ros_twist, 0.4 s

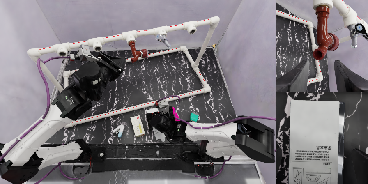R 189 -79 36, 76 24 -60, 30 -96 -1, 91. L 290 95 395, 96 -24 -11, -5 -56 82, 34. Camera -121 22 852, 51 1 -86, 0 -100 -1

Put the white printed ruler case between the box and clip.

right_twist: {linear: {x: -0.016, y: 0.006, z: 0.142}, angular: {x: 0.02, y: 0.00, z: 0.00}}
right_gripper: {position: 0.092}
left_twist: {linear: {x: 0.000, y: 0.000, z: 0.000}, angular: {x: 0.00, y: 0.00, z: 0.00}}
left_gripper: {position: 0.034}
